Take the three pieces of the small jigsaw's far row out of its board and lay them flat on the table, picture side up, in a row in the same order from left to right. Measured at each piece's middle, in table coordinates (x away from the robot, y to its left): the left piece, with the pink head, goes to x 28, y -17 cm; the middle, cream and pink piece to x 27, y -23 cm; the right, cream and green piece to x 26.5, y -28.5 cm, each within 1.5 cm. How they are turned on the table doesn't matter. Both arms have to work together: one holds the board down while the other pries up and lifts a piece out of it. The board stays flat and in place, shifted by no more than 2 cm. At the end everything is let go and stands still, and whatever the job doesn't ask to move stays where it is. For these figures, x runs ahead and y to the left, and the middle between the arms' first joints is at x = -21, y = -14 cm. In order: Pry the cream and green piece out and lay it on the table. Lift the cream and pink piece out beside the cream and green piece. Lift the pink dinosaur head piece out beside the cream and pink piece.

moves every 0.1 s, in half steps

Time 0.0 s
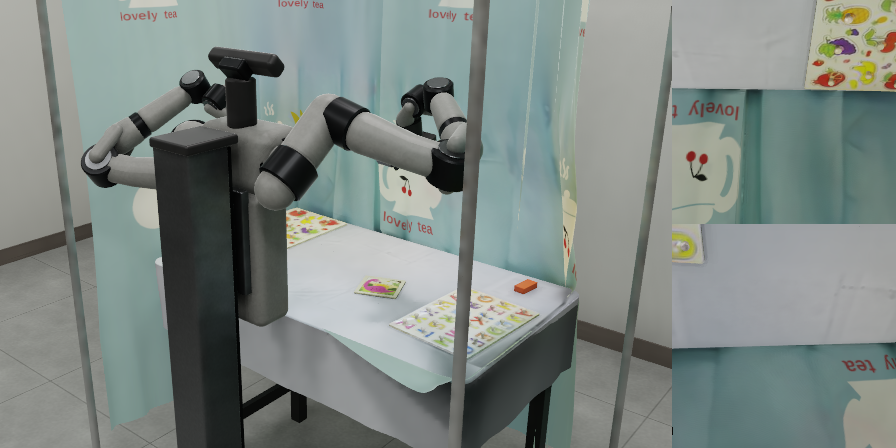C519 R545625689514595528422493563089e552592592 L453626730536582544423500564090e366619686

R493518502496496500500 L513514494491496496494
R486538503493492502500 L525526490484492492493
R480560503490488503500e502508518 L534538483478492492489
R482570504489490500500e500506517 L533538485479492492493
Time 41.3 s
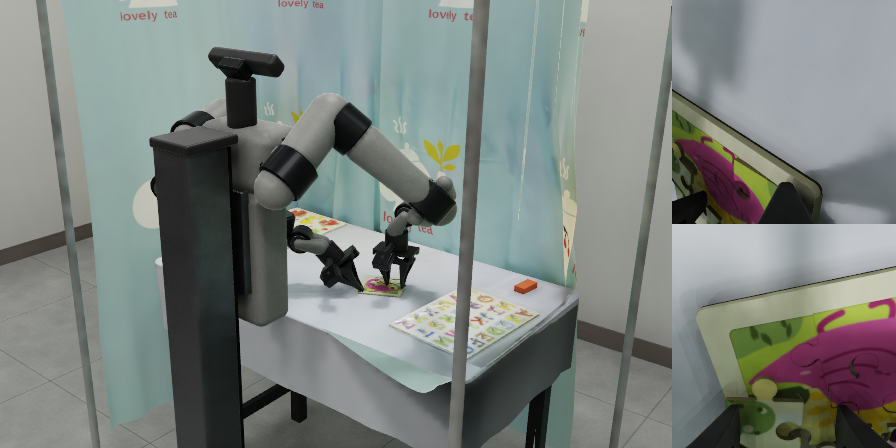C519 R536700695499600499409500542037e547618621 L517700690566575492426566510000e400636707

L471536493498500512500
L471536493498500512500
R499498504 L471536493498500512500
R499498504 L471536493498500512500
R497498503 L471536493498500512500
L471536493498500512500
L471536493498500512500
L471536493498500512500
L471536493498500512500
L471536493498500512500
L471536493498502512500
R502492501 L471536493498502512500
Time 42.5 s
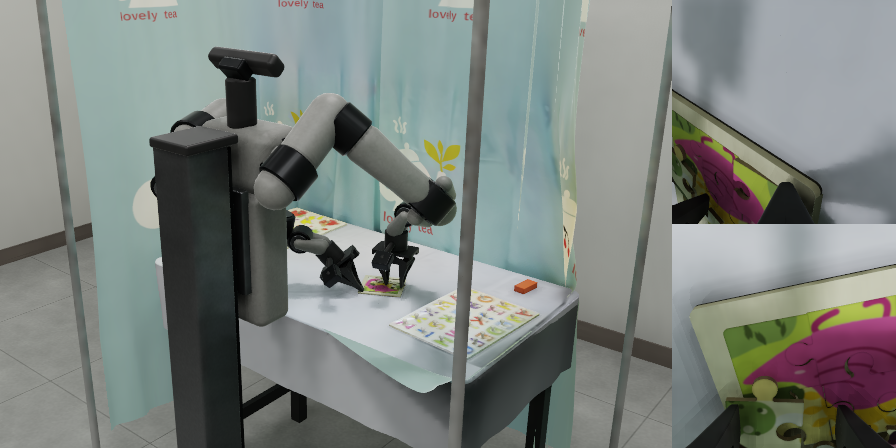C519 R536700696499600499409499542037e547618621 L517700690566575492426566510000e400636707

R502488501 L471536493498500512500
R508488501501502498508 L472536494498500512500
R511492500500504500508 L471536493498500512500
R509496499500504500505 L471536493498500512500
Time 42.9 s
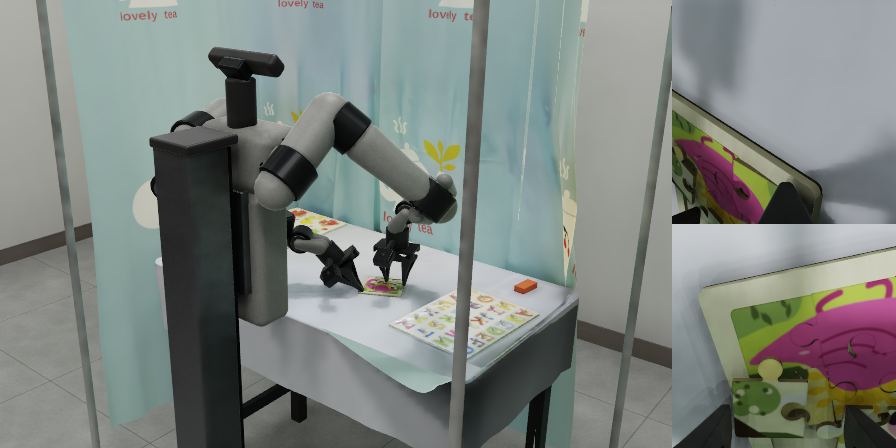C519 R537698697499600500409500542043e547617621 L517700690566575492426566510000e400636707

R509500499 L470536495500500513500
R513502499 L471536493498500512500
R515502499 L471536493498500512500
R508504501 L471536493498500512500
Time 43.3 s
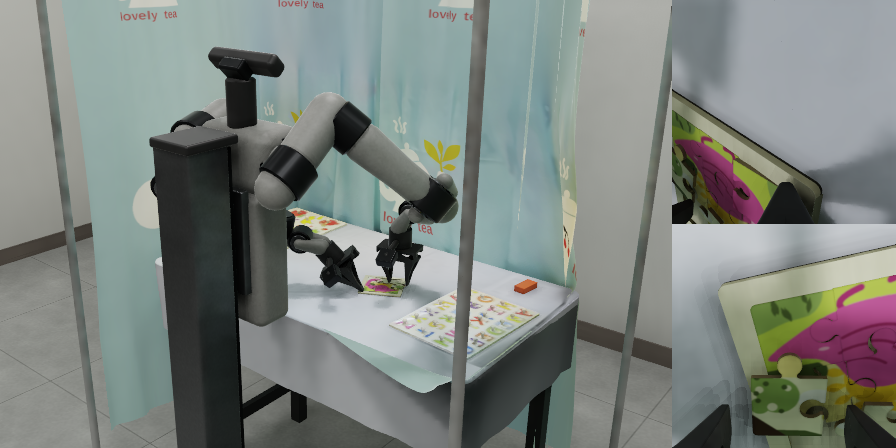C519 R539698696499600499410500543044e547617621 L517700690566575492426566510000e400636707

R502508501 L471536493498502512500
R499508502 L471536493498502512500
R500506500 L472536496498500512500
R499506497 L471536493498500512500
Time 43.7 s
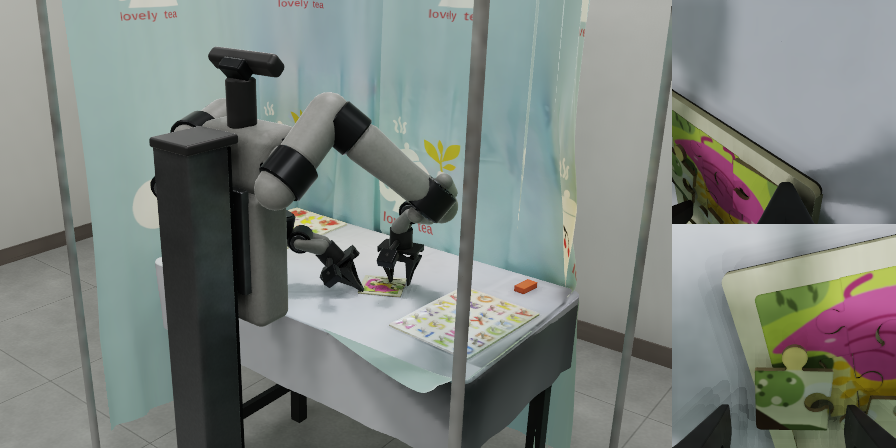C519 R539699697500600500409500542044e547617622 L517700690566575492426566510000e400636707

R499506497 L471536493498500512500
R499504497 L470536495500500513500
R499504497 L471536493498500512500
L471536493498500512500
L471536493498500512500
